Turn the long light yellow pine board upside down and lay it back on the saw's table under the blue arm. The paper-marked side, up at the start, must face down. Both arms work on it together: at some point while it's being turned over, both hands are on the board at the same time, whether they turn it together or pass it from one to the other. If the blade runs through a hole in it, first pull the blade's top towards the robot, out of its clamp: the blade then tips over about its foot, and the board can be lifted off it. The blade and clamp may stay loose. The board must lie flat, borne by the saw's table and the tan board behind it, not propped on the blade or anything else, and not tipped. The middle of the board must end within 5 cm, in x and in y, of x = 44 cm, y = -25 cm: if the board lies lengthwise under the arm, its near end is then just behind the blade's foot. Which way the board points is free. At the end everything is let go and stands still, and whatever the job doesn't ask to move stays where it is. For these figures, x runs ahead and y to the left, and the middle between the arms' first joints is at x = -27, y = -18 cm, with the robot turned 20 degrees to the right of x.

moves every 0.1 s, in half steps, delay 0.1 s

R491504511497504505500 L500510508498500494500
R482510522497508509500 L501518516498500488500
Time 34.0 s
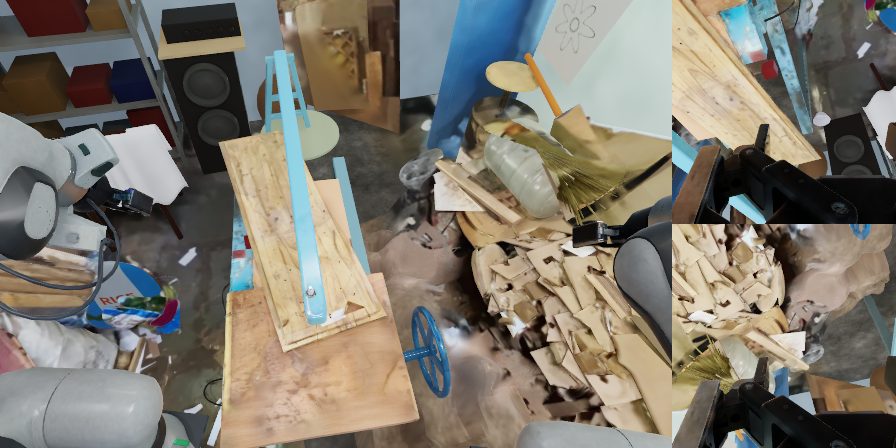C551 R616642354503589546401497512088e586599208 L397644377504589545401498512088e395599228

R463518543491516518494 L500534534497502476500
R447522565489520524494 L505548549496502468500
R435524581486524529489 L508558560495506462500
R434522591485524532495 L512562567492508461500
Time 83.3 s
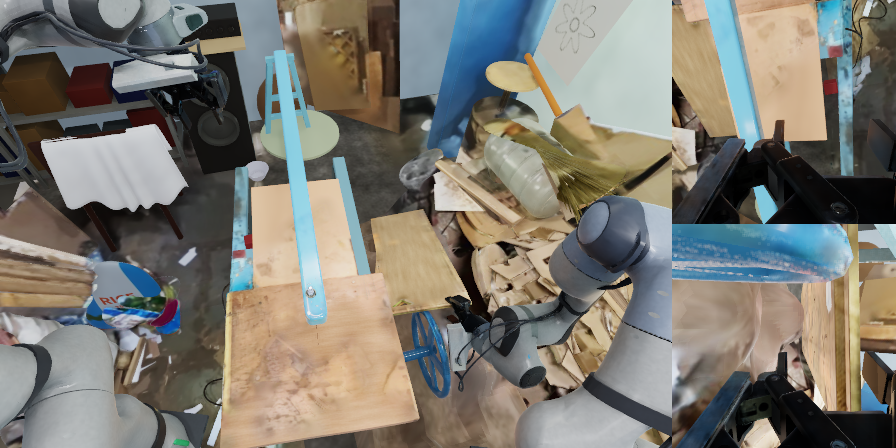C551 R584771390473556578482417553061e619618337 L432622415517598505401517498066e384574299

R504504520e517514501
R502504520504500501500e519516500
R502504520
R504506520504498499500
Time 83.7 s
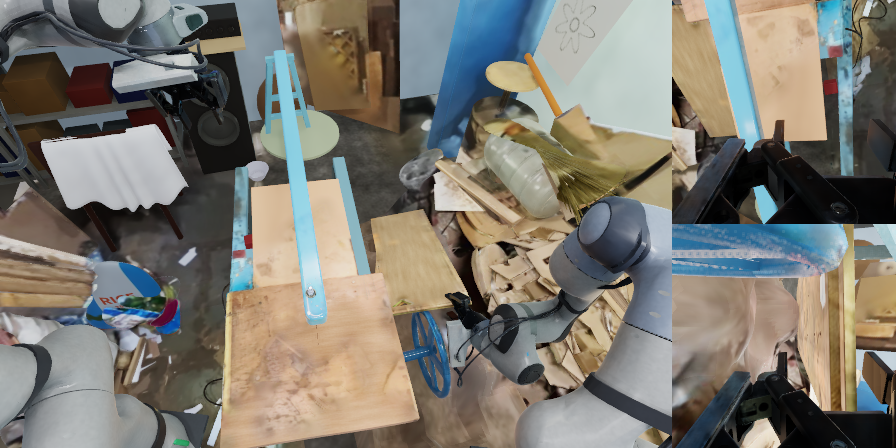C551 R585771394474554580483416551061e620619337 L432622415517598505401517498066e384574299

R503506516
R499504509502498499487
R497504503503498501487e510510499
R496504499501498502488e510508499
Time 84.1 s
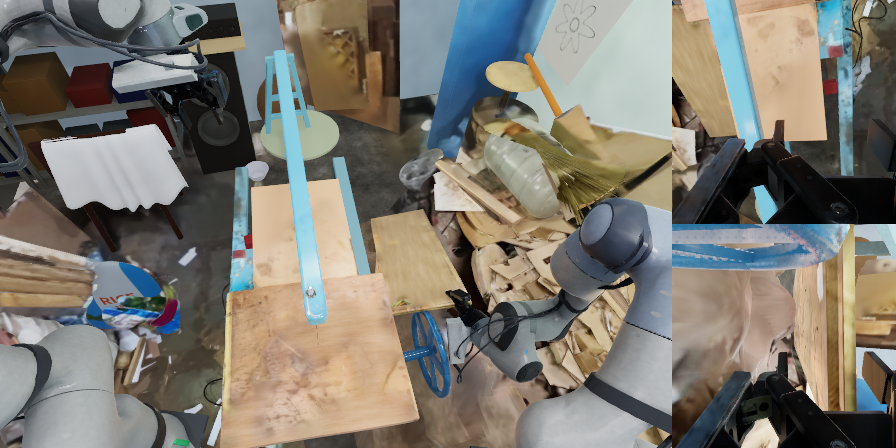C551 R585772396474553581482415550055e621620337 L432622415517598505401517498066e384574299

R497504499
hold
hold
hold
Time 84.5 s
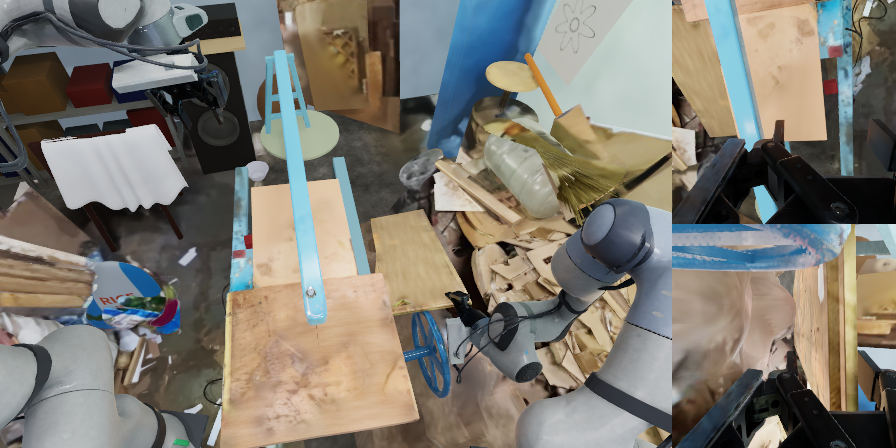C551 R585772396474553581483415550049e622621337 L432622415517598505401517498066e384574299

hold
R496500499
hold
R497498499500498500460
R497498499500498500460
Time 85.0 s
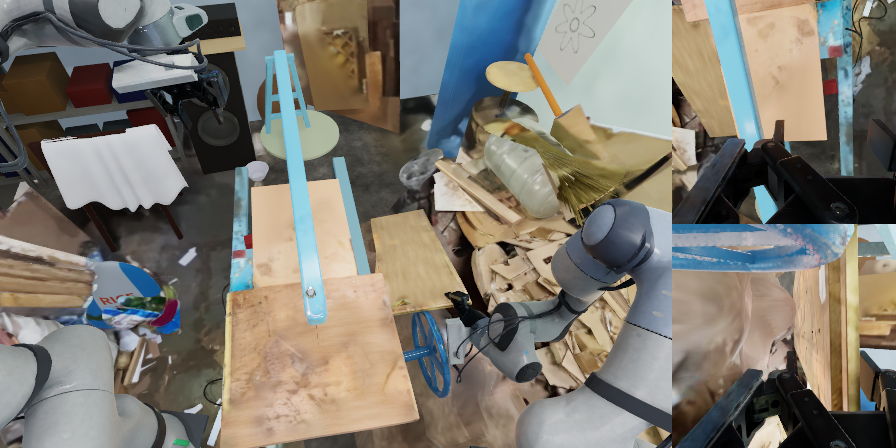C551 R585772396474553581483415550048e622621337 L432622415517598505401517498066e384574299

R500498500500498500460
R500498500500498500469
R503506489497498499485
R503506489497498499485
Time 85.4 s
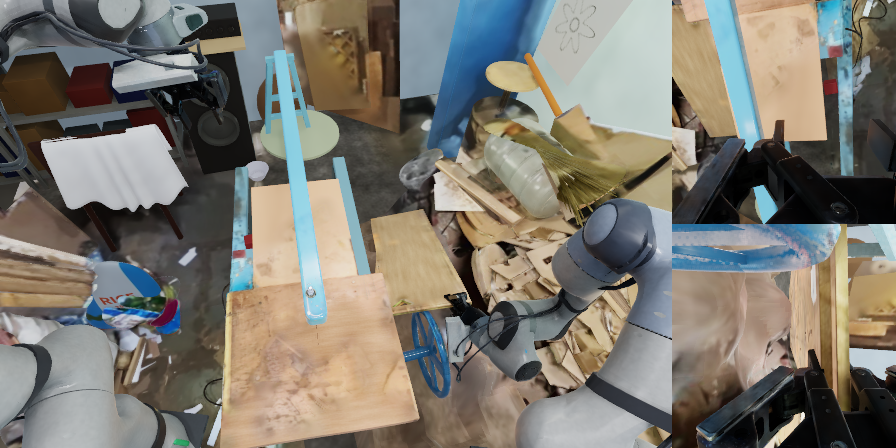C551 R585771397474552581482415549015e622621336 L432622415517598505401517498066e384574299

R503506489497498499485
R503506489
R503506489
R503506489
R503506489
R503506489
R503506489
R503506489
R503506489
R503506489
R503506489
R503506489
R503506489
R510494493
R518482497
R529466499494496500490
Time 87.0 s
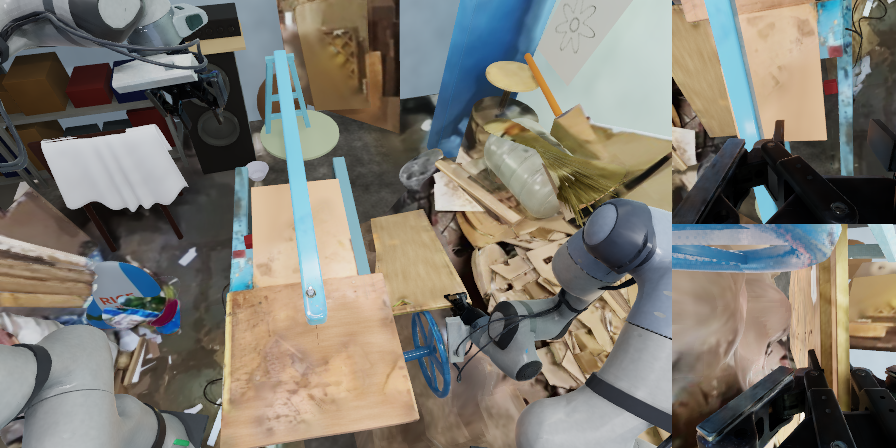C551 R585771397473552581482415549015e623621336 L432622415517598505401517498066e384574299

R543452504492494500490
R556432504490494501490
R564412505488498502490
R557394501489500504490
